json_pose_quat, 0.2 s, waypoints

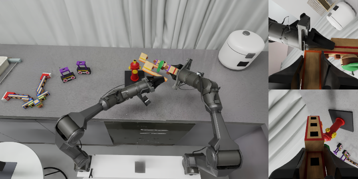R 383 -177 262, 77 44 -46, -62 38 -68, 31. L 314 -108 272, 36 -92 15, 78 20 -60, 31. Camera -145 11 870, 55 1 -83, 3 -100 0
{"right": {"position": [0.383, -0.177, 0.262], "rotation": [0.513, -0.548, 0.654, -0.093], "gripper": 0.031}, "left": {"position": [0.314, -0.108, 0.272], "rotation": [0.456, 0.178, 0.627, -0.606], "gripper": 0.031}}

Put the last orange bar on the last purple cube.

{"right": {"position": [0.381, -0.171, 0.264], "rotation": [0.520, -0.548, 0.651, -0.080], "gripper": 0.000}, "left": {"position": [0.321, -0.116, 0.265], "rotation": [0.451, 0.170, 0.635, -0.604], "gripper": 0.000}}
